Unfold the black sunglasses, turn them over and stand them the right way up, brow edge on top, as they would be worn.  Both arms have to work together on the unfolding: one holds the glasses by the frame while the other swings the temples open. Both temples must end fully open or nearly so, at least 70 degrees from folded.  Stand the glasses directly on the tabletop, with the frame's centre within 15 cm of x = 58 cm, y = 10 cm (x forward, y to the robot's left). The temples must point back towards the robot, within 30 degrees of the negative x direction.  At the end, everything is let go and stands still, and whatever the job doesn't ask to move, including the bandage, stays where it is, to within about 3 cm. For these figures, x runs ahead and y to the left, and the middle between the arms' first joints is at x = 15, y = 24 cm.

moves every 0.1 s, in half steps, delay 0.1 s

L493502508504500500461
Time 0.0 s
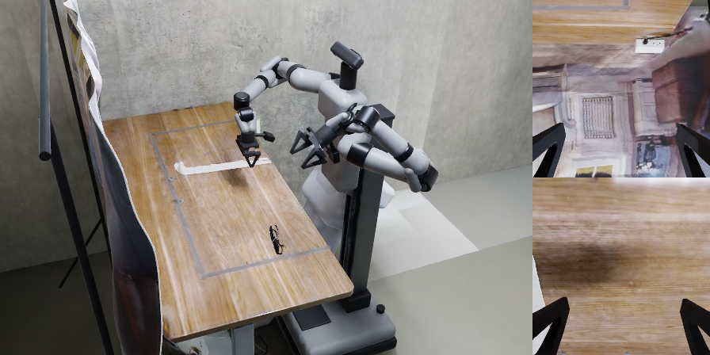C534 R481781690499600500533501406089e516712766 L523716589425560473534500406089e624731588

R497496501 L486502516511500500461
R496496500 L470510529524498498474
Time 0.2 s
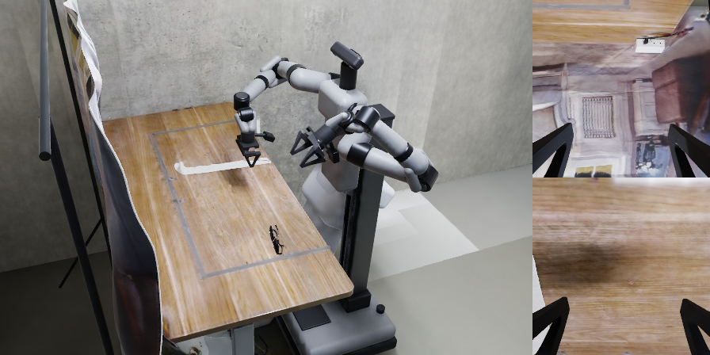C534 R481781690499600500533501406089e516712766 L522716590425561474535503406056e624730587

R497498503 L460518541533496497494e474498478
R497498501 L455524547534494493500e469498474
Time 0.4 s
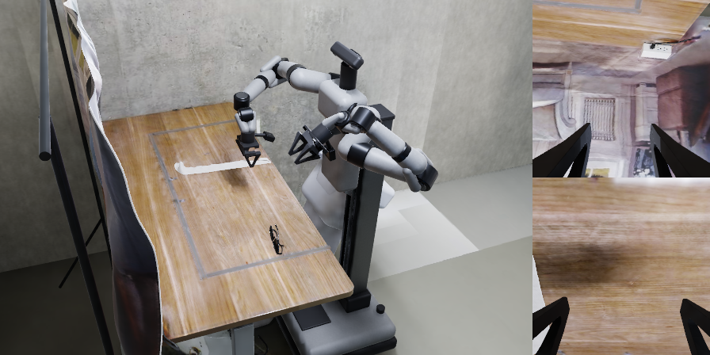C534 R481781690499600500533501406089e516712766 L518720594427566481537515408048e622729585

L454514549533494497500
L458516544534490495500
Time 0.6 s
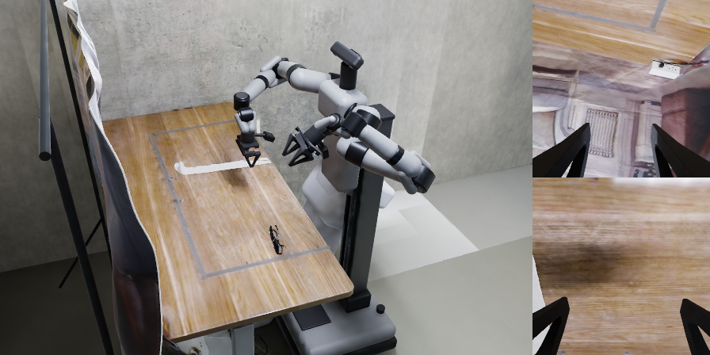C534 R481781690499600500533501406089e516712766 L514721597428568486540525412048e620728583

L459528547536492490500
L460532545535490487500
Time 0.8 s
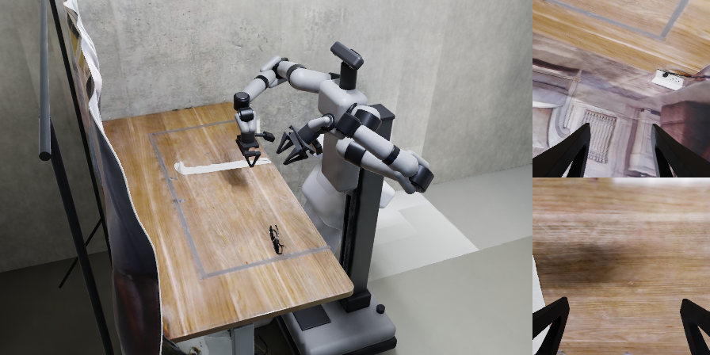C534 R481781690499600500533501406089e516712766 L509723602430571492545534417048e617726581

L461536541535486487500
L466540541533486486500
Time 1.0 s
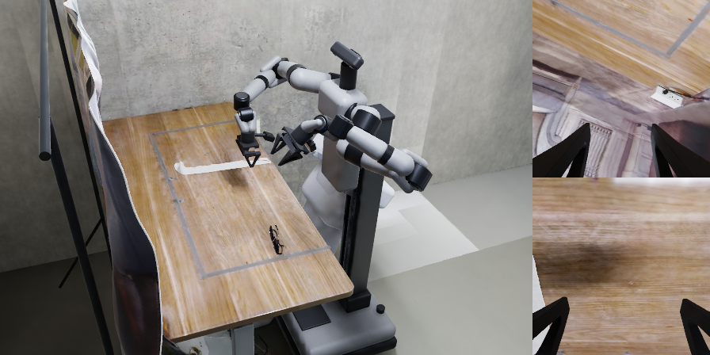C534 R481781690499600500533501406089e516712766 L505726605434575497551542425048e615723578

L468544535532484484500
L471548532530482483500
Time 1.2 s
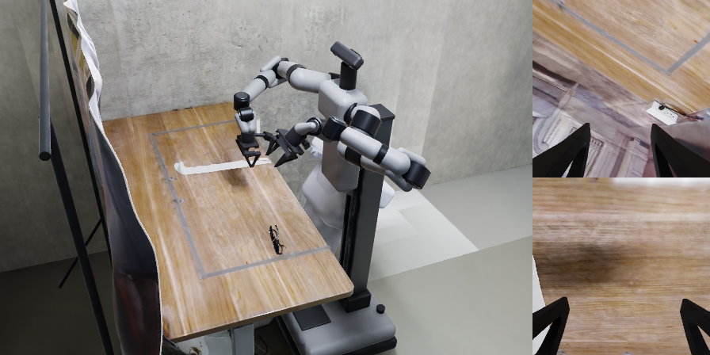C534 R481781690499600500533501406089e516712766 L503730607437578500556546431048e613721577

L472550530528482483500
L475556527527480480500
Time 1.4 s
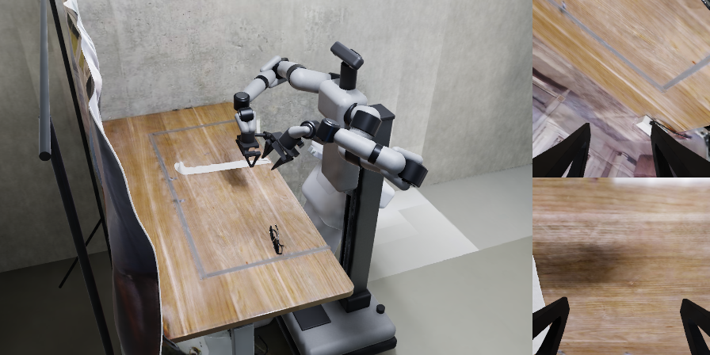C534 R481781690499600500533501406089e516712766 L500734610441581504564549441048e610718575

L478558524524478481500
L482560521520476480500
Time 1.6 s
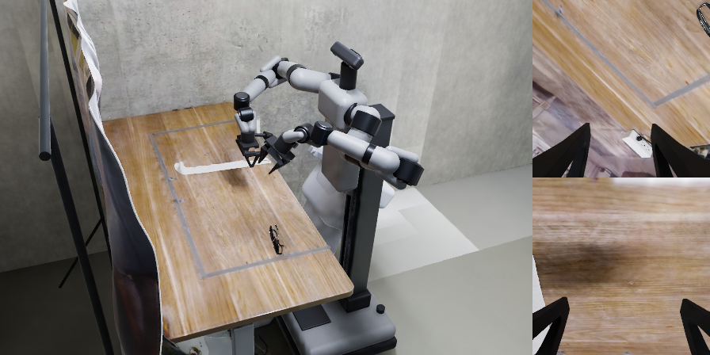C534 R481781690499600500533501406089e516712766 L498740611447584506572549451048e606716573

L487566519519476477500
L491568514516476478500
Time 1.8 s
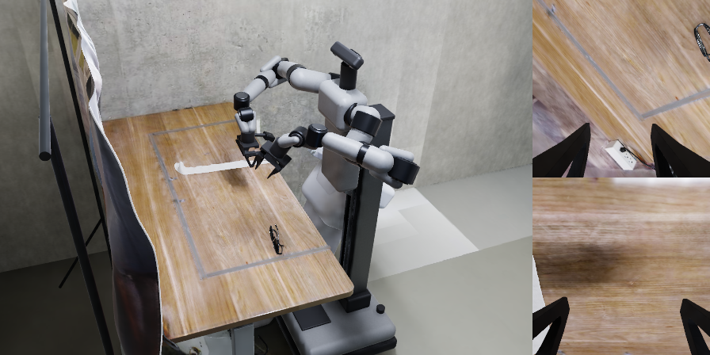C534 R481781690499600500533501406089e516712766 L496748613455589508582545464048e601714572

L492570510515474478500
L500572506511472476500
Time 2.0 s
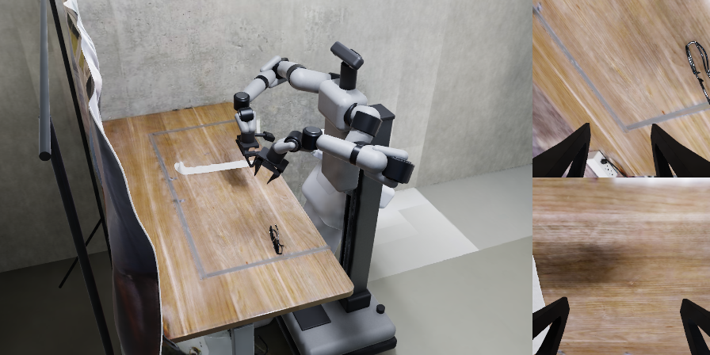C534 R481781690499600500533501406089e516712766 L496756614461592509588540474048e596712571

L501572503509472476500
L500542500505482487500e464474493
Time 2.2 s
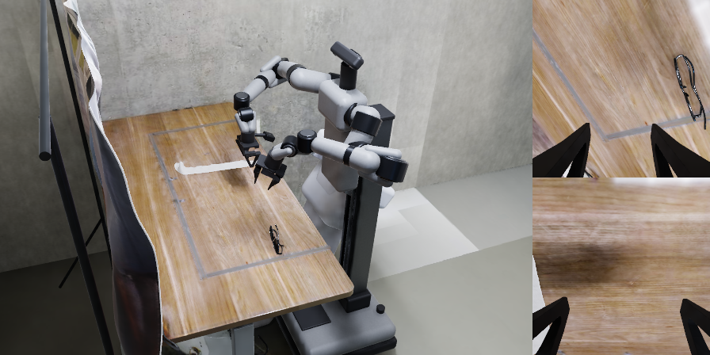C534 R481781690499600500533501406089e516712766 L496763615469595508593532484048e592711570

L505542498503482486500e464468493
L507544494500478483500
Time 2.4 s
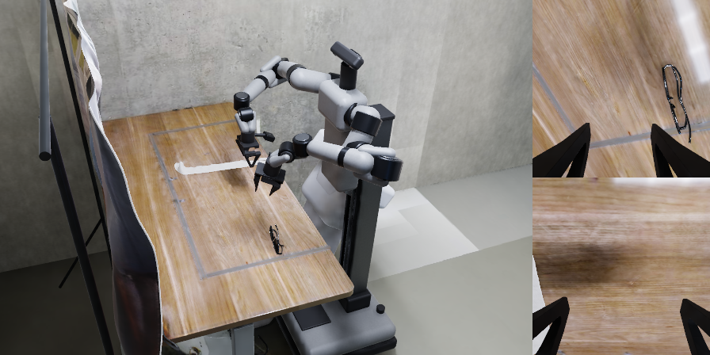C534 R481781690499600500533501406089e516712766 L497768614474596508596527492048e588709569

L503534497500486487500
L512542496501484485500
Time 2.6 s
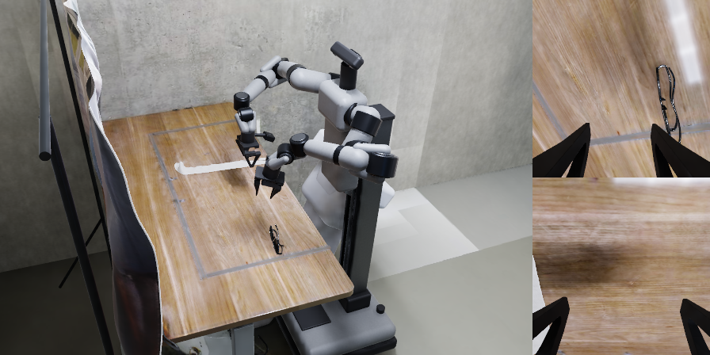C534 R481781690499600500533501406089e516712766 L499772615480598506598520495048e585707569

L516546487499478485500e461470501
L516546491499482485500e457464501
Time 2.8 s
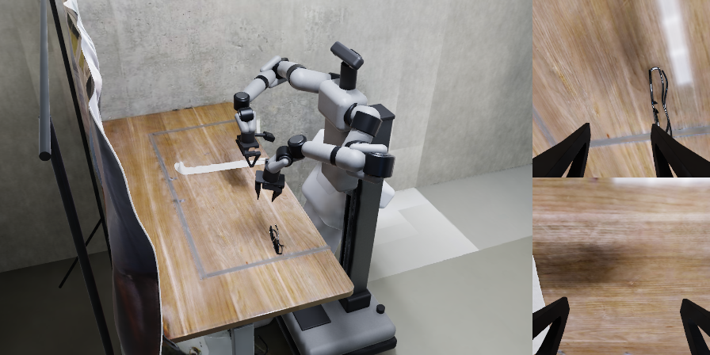C534 R481781690499600500533501406089e516712766 L501778613486599506599514505048e581705569

L510524491495488492500
L506516489494488493500
